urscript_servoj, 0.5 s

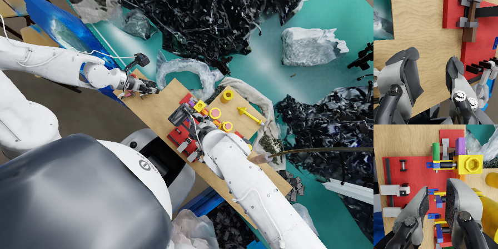R joints -133 58 137 -126 5 -7 26, 313 -3 278, 11 53 -84, 99 -1 12, 17. L joints 30 -4 10 -123 -28 1 -3, 310 221 138, 47 -57 -67, 3 -75 66, 27. Camera 241 -31 985, 6 6 -100, 69 -73 0
servoj([-2.3171, 1.0100, 2.3926, -2.1935, 0.0936, -0.1176, 0.4578]) # right
rq_move(218) # right
servoj([0.5222, -0.0664, 0.1827, -2.1508, -0.4819, 0.0232, -0.0582]) # left
rq_move(198) # left

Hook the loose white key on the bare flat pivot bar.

servoj([0.4821, -0.0393, 0.1411, -2.1688, -0.8261, 0.2600, -0.1120]) # left
rq_move(195) # left
